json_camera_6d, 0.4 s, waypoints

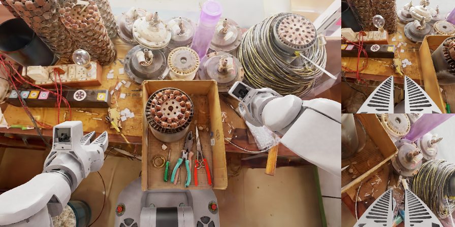R 252 -44 675, 11 -17 98, 55 -81 -21, 30. L -217 67 614, -2 -25 97, 100 -2 2, 26. Camera 792, 1 -30 -95
{"right": {"position": [0.252, -0.044, 0.675], "rotation": [-0.829, -0.559, -0.003, 0.547, -0.811, -0.208], "gripper": 0.030}, "left": {"position": [-0.217, 0.067, 0.614], "rotation": [-0.015, -0.968, -0.251, 1.000, -0.019, 0.017], "gripper": 0.026}}

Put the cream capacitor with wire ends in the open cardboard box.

{"right": {"position": [0.305, -0.076, 0.769], "rotation": [-0.951, -0.296, 0.083, 0.275, -0.940, -0.201], "gripper": 0.033}, "left": {"position": [-0.217, 0.067, 0.614], "rotation": [-0.014, -0.968, -0.252, 1.000, -0.019, 0.017], "gripper": 0.028}}
